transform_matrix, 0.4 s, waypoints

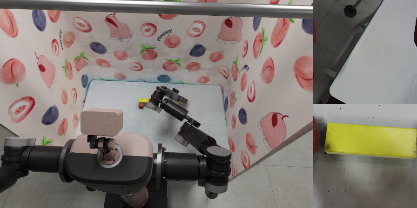R 610 -286 19, 46 -29 -84, -54 -84 0, 106. L 262 479 362, 58 -5 -82, 46 -80 38, 106. Camera -209 -175 1231, 53 3 -85, 6 -100 0
right matrix: 0.704 -0.539 0.463 0.610 -0.452 -0.842 -0.293 -0.286 0.548 -0.003 -0.837 0.019; gripper: 0.106
left matrix: 0.674 0.462 0.577 0.262 0.594 -0.803 -0.049 0.479 0.440 0.375 -0.816 0.362; gripper: 0.106

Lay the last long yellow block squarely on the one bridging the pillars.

right matrix: 0.704 -0.539 0.463 0.610 -0.452 -0.842 -0.293 -0.285 0.548 -0.003 -0.837 0.019; gripper: 0.082
